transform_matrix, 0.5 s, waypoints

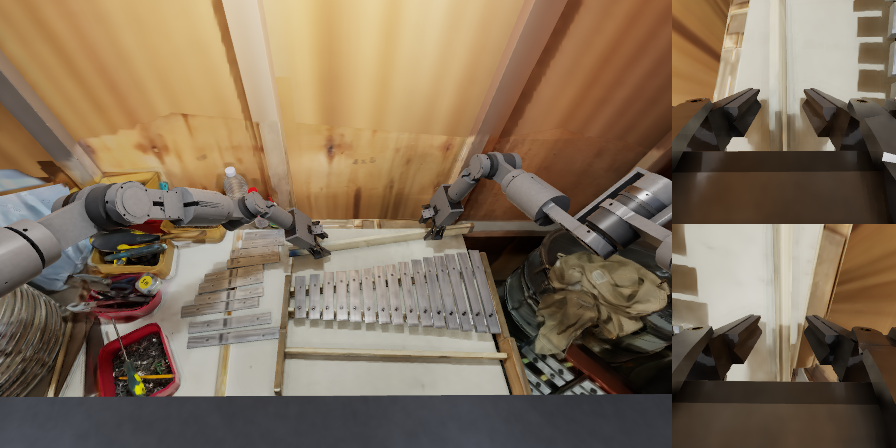R 728 -303 57, 16 13 -98, 97 14 18, 49. L 673 32 50, 22 -45 -87, -98 -14 -17, 48. Base. Camera 107 1 931, 59 0 -80, 0 -100 0
right matrix: -0.158 0.974 0.159 0.728 0.982 0.139 0.128 -0.303 0.102 0.177 -0.979 0.057; gripper: 0.049
left matrix: 0.047 -0.975 0.217 0.673 -0.881 -0.143 -0.452 0.032 0.471 -0.170 -0.865 0.050; gripper: 0.048
base: 0.000 0.000 0.000

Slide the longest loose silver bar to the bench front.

right matrix: -0.155 0.985 0.075 0.724 0.983 0.147 0.106 -0.305 0.093 0.090 -0.992 0.101
left matrix: 0.043 -0.975 0.220 0.660 -0.881 -0.140 -0.452 0.047 0.471 -0.174 -0.865 0.141; gripper: 0.049
base: 0.000 0.000 -0.001
